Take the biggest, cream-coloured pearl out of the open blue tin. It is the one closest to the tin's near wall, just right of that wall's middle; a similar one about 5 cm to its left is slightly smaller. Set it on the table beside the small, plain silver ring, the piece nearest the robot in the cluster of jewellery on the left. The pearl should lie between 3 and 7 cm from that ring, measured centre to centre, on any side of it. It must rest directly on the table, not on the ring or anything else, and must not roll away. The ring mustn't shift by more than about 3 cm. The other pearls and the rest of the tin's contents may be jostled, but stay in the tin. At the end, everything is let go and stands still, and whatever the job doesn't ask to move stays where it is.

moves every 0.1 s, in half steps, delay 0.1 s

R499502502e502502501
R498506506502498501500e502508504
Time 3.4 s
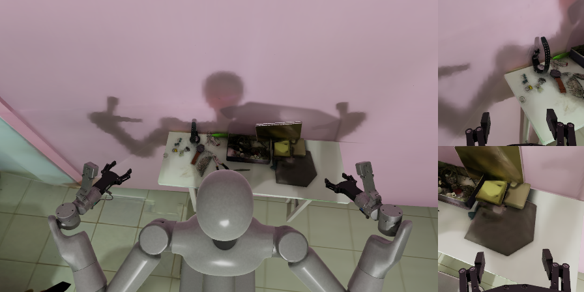C561 R620742348476558578596499529071e612750236 L407746362544531584589498455070e408756240

R496512512502496504500e504516511
R495516519503494505500e508524519
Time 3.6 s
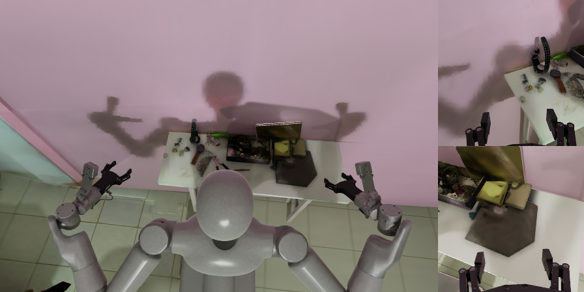C561 R620743349475557578595500531071e613751237 L407746362544531584589498455070e408756240

R489518527507492508500e508532525
R483522535507490511500e511538532
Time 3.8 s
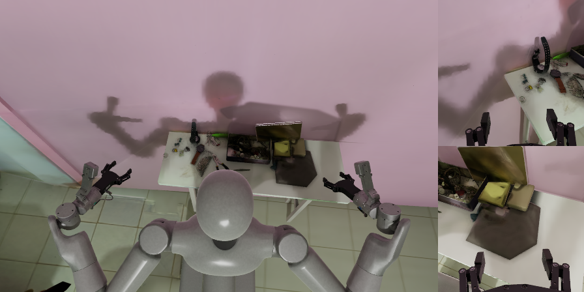C561 R619745350472556578595502533071e613753238 L407746362544531584589498455070e408756240

R480524541505488509500e512540540
R473524547507484508500e514542547
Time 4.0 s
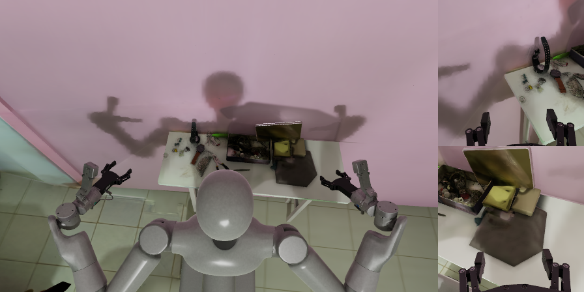C561 R617748354467553578593505536071e614757241 L407746362544531584589498455070e408756240

R462524554509482507500e513544554
R454524558509480507500e514542560
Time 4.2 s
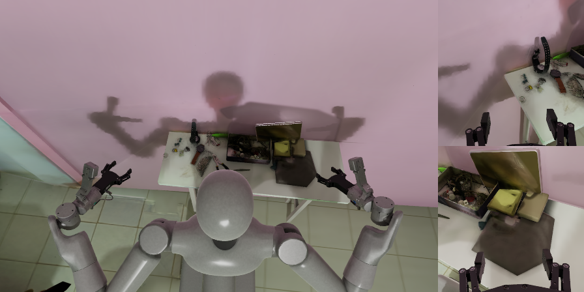C561 R614751359461551577591506541071e616761246 L407746362544531584589498455070e408756240

R449520561508478506500e514538565
R442518564506476502500e517532572
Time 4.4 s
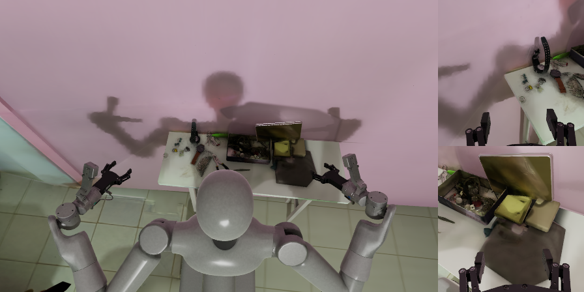C561 R609754365455548575587508548071e617765252 L407746362544531584589498455070e408756240

R435514563507474498500e517528575
R429512564508474496500e516522576
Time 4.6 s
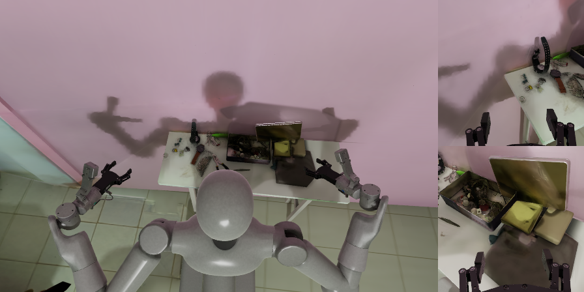C561 R603757371448547571583507555071e618768259 L407746362544531584589498455070e408756240

R429510561508474493500e516516576
R430508556506474489500e515508578
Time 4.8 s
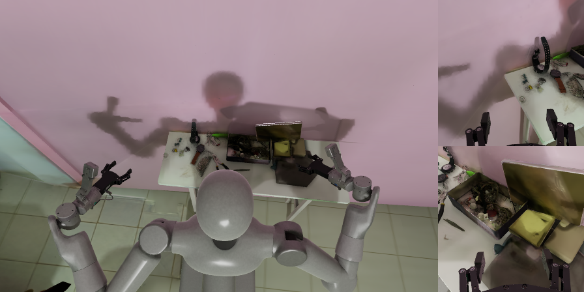C561 R594760379441547566576504565071e620771268 L407746362544531584589498455070e408756240

R428506552504474488500e516500576
R431504548506474487500e514494572
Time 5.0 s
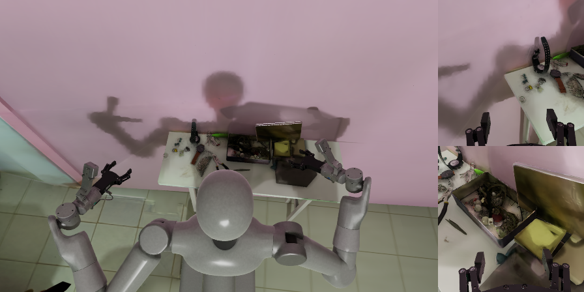C561 R589761382438548562572501570071e621771274 L407746362544531584589498455070e408756240

R438506543507476482500e513490567
R444506538505478481500e510486562
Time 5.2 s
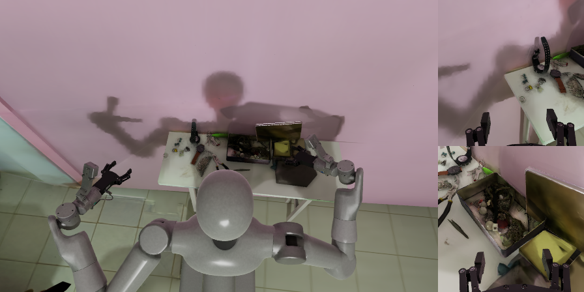C561 R580763388435552556563495577071e623770282 L407746362544531584589498455070e408756240

R452506531505480481500e509482556
R460506527505484481500e510480549
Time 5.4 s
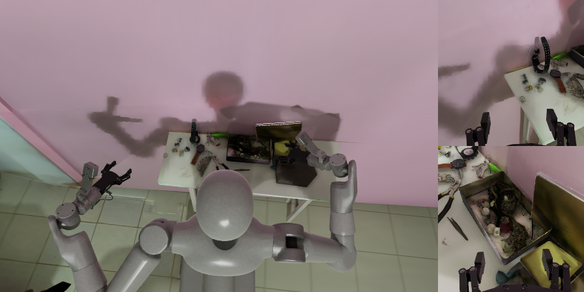C561 R575764391435555552557490582071e624768288 L407746362544531584589498455070e408756240

R468508523504486483500e508480542
R475506521504488483500e507480536
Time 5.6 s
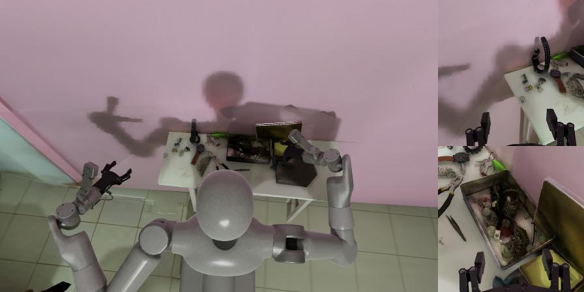C561 R572765393436558550553487584071e625767291 L407746362544531584589498455070e408756240

R482504516502490484500e506480531
R487504513502492488500e504484524
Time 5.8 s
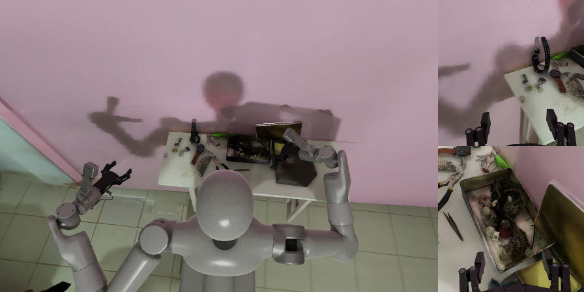C561 R570766394437561548549484586071e625765294 L407746362544531584589498455070e408756240

R493504509502494491500e503488515
R496502505502496494500e503492510
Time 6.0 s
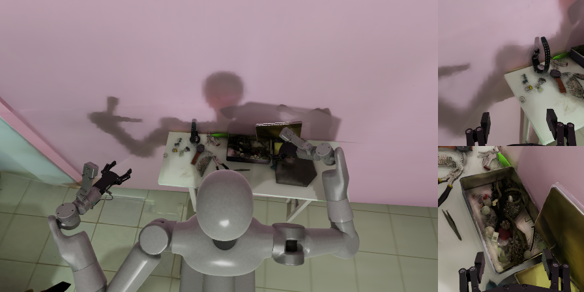C561 R569767396438563547546481587071e626764297 L407746362544531584589498455070e408756240

Re502496504
hold
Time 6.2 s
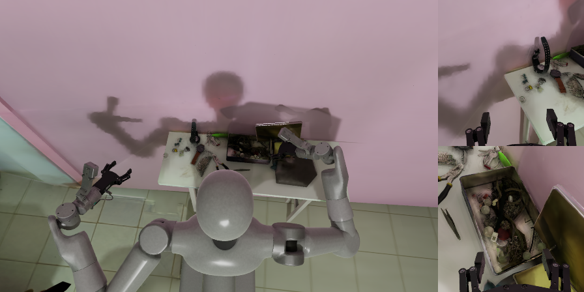C561 R568767396439564546545480587071e626763297 L407746362544531584589498455070e408756240

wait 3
R499502502500496497500
R496504502501492496500
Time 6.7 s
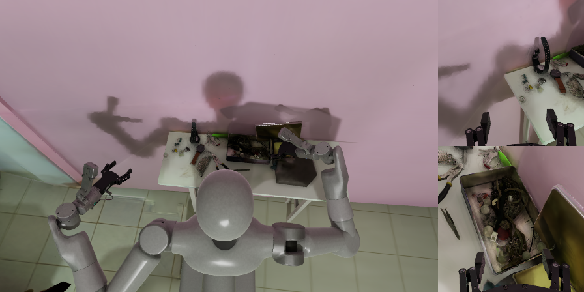C561 R568767396439565546544480587071e626763298 L407746362544531584589498455070e408756240

R493504502503480490495e516460512
R489510501504470483495e517450524
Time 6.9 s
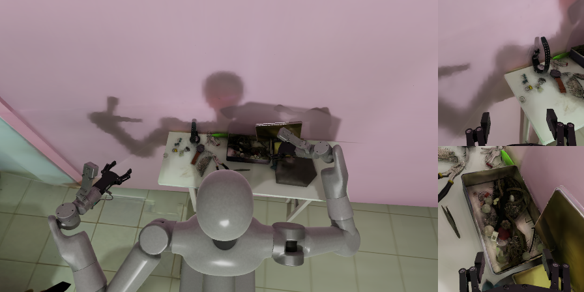C561 R567768396438566543539479589070e626761299 L407746362544531584589498455070e408756240

R491508505506462477491
R482508506509454476494
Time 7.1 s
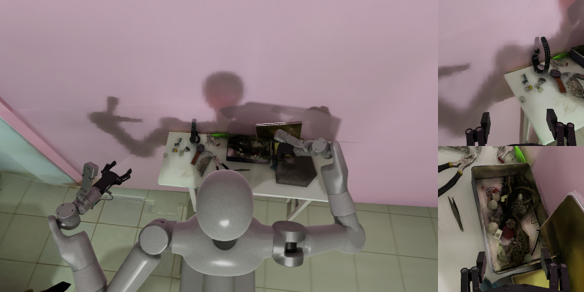C561 R566770396438570536527475593066e628756301 L407746362544531584589498455070e408756240

R478506508510452475491
R484504508508454473494
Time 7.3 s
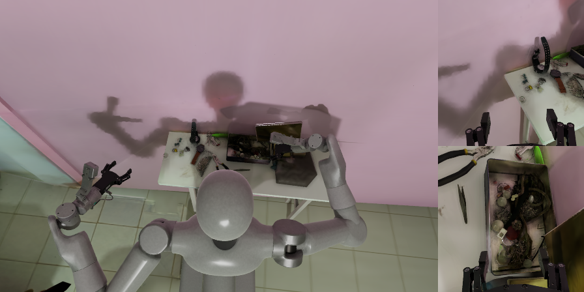C561 R564773396439574527507472596061e628751306 L407746362544531584589498455070e408756240

R487498510510454475491
R487496510511452473494
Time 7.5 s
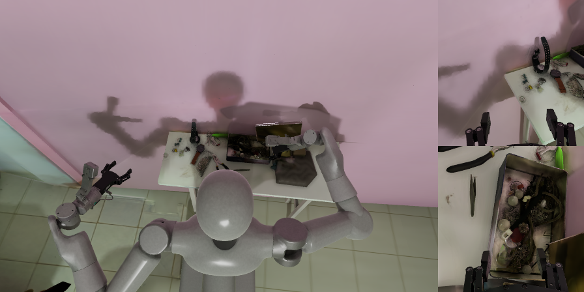C561 R562775396442579518488470595056e629742311 L407746362544531584589498455070e408756240

R483496509511452473491
R481496511511452473494
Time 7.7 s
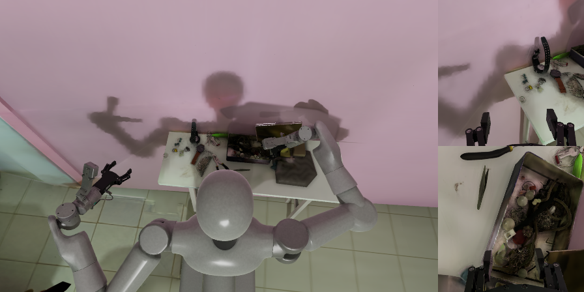C561 R560777396448585509464469588050e627732318 L407746362544531584589498455070e408756240

R480500509510450475491
R480502509510450475494
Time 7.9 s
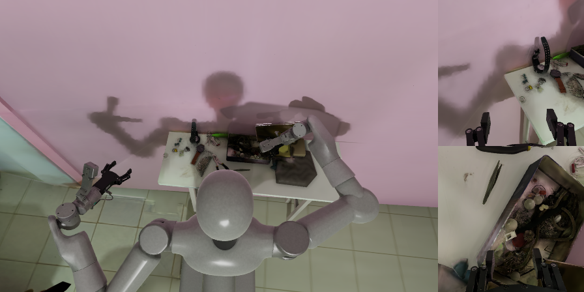C561 R559778396453588504451470582046e625726321 L407746362544531584589498455070e408756240

R478504508508452473491
R477506507508452473493
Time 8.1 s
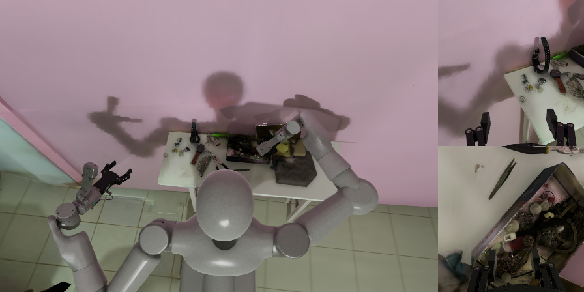C561 R557779397461592500435473571041e621719327 L407746362544531584589498455070e408756240

R477508507508452473491
R482512506510452472494
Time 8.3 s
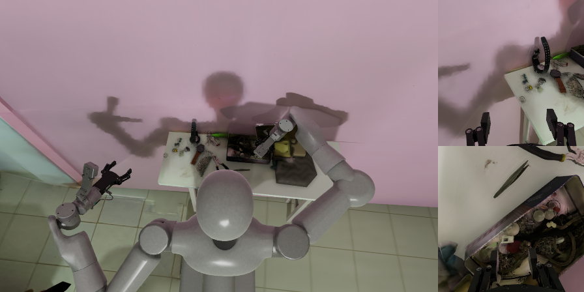C561 R555780397470595496421477557036e616714331 L407746362544531584589498455070e408756240

R481514505507450472500
R481514505507450472500e441460535
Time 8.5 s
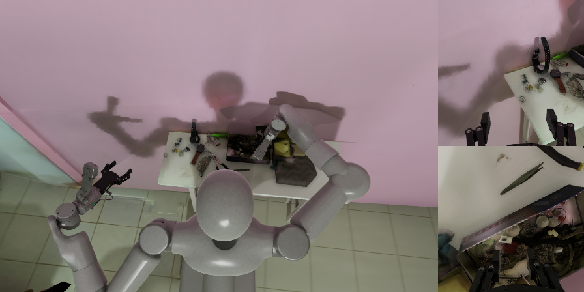C561 R553781398480598495411484542032e610710335 L407746362544531584589498455070e408756240

R485512506507458475500
R483508505506464479500
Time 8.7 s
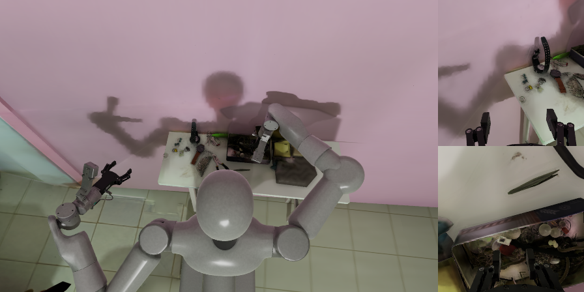C561 R551783398490599494404492526032e605707339 L407746362544531584589498455070e408756240

R490508503504476485500
R494506501502484491500e471466505
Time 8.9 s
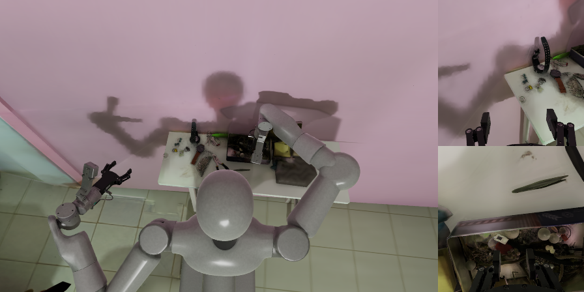C561 R550784399497600496401497514032e601705341 L407746362544531584589498455070e408756240

R498504499501492496500e477468500
R502496501
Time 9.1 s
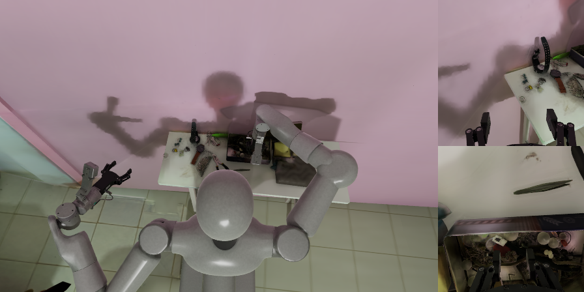C561 R549785399499600496400499510032e599703341 L407746362544531584589498455070e408756240

hold
hold
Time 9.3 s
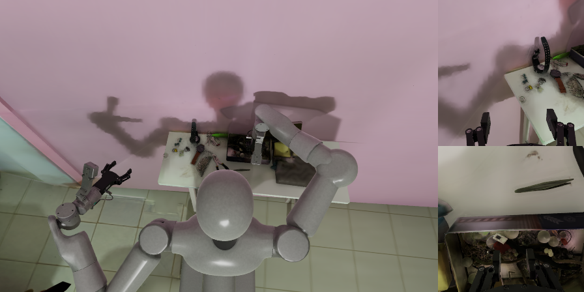C561 R549784399500600497400500509032e598702341 L407746362544531584589498455070e408756240

hold
R498512499500502500500
R497526498
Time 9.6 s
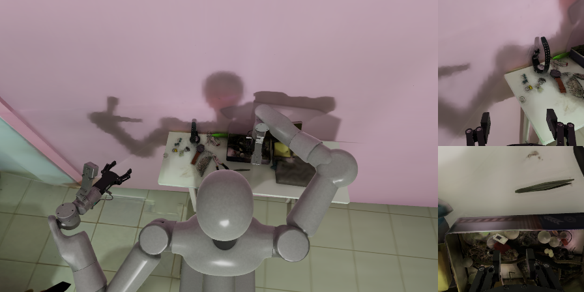C561 R549785399500600497400500510032e598702341 L407746362544531584589498455070e408756240

R498546496498502499500
R498560496e481498511
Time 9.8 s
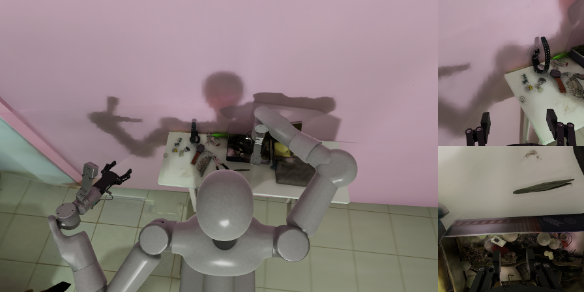C561 R549787399499600497401500511032e598703342 L407746362544531584589498455070e408756240

R499554494e478490508
R506534499
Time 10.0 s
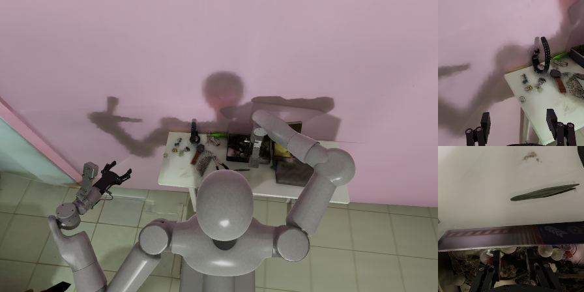C561 R548794398499600496401499511032e597703343 L407746362544531584589498455070e408756240

R502526501
R501528498
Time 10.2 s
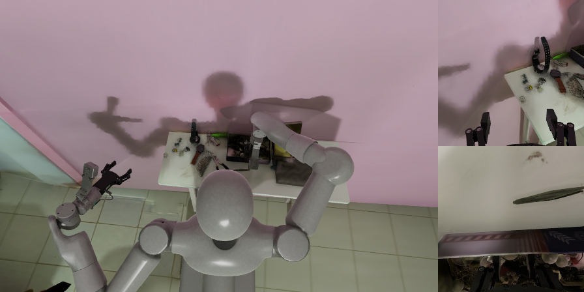C561 R548796399500600497401500511032e596703343 L407746362544531584589498455070e408756240

R503522500
R501516498
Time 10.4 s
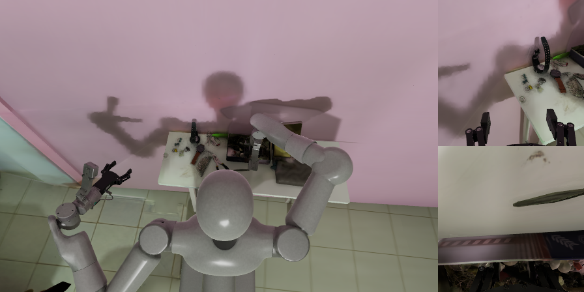C561 R548799399500600497401500511032e596704344 L407746362544531584589498455070e408756240

R503508500500502500481
R503504500500502500481
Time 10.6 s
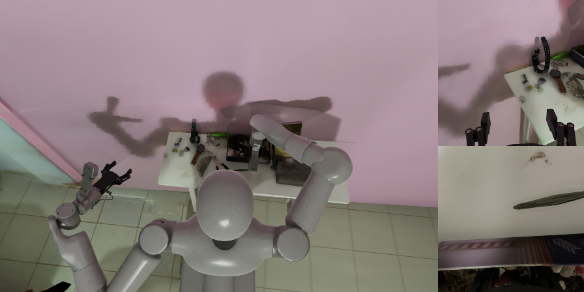C561 R548800398500600496401500511029e596704344 L407746362544531584589498455070e408756240

R503502500500500500488
R500502500500500500492
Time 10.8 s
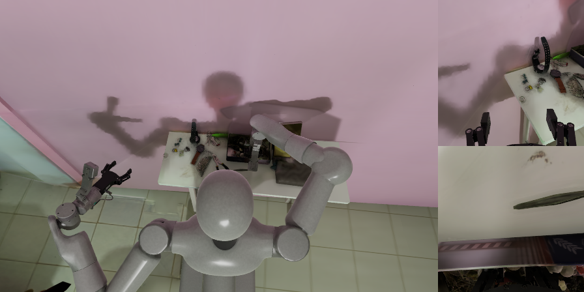C561 R548800399500600497401500512022e596704344 L407746362544531584589498455070e408756240

R501502498500500500491
R501500498500500500491
R500494500
R502486501
R500466503
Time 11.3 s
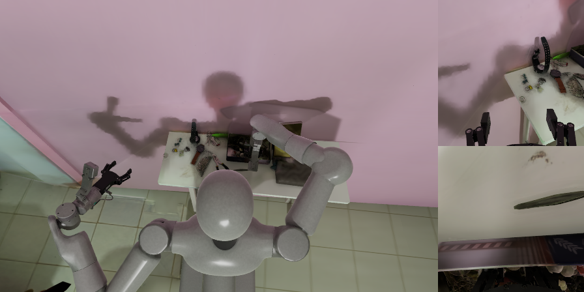C561 R548800398500600497401500511022e596704344 L407746362544531584589498455070e408756240

R499448504e490468490
R499440507e487462487
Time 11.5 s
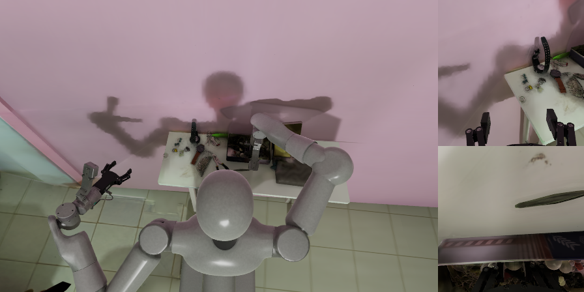C561 R548795398499600496401500511022e595701343 L407746362544531584589498455070e408756240

R501440508
R499454507
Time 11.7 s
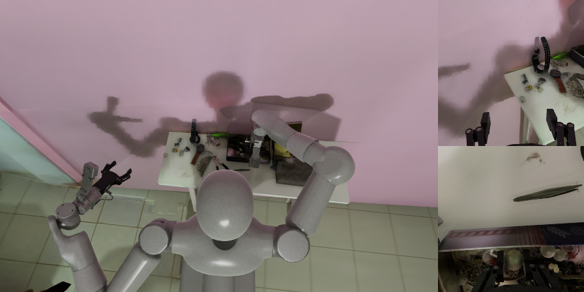C561 R549790398500600496401500511022e595698341 L407746362544531584589498455070e408756240

R498468506
R498484503
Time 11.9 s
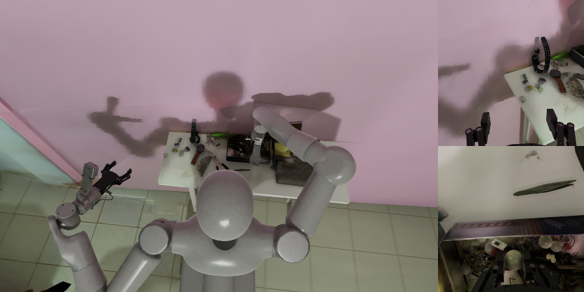C561 R549787399500600496401500512022e594697341 L407746362544531584589498455070e408756240

R498492503
R497496500
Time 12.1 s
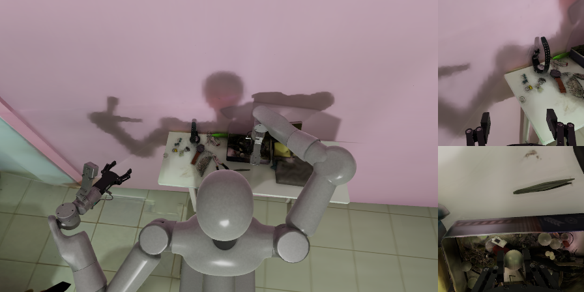C561 R549786399500600497401500512022e594697341 L407746362544531584589498455070e408756240

R497496500
R497496500e493492499
R497496500e493492499
